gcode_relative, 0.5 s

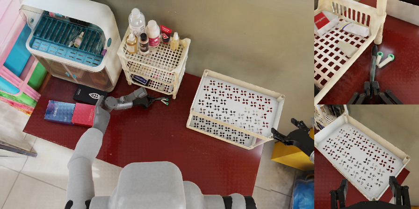R 257 -432 470, 73 32 -60, 39 -92 -1, 72. L 525 19 18, 27 -82 -50, -95 -31 0, 6. Camera 64 -11 1344, 31 1 -95, -2 -100 -1

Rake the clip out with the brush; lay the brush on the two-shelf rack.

T2 G91 G1 X-22.2 Y-7.0 Z-0.2 A0.1 B-0.1 C-5.6 S0.0
